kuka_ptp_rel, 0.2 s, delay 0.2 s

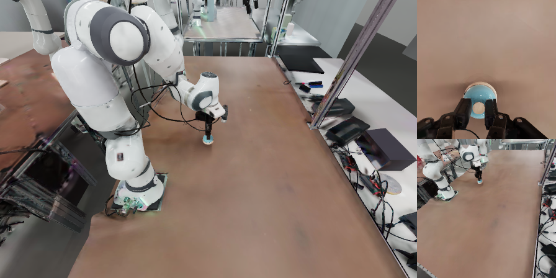R joints 21 -1 28 -152 1 151 53, 278 322 83, 1 1 -100, -8 -100 -1, 19. Camera 294 -375 776, -2 69 -72, 100 3 0

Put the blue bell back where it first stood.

PTP_REL {A1 0.33, A2 1.28, A3 -0.23, A4 0.30, A5 -1.43, A6 0.83, A7 1.35}
GRIP(0.3)
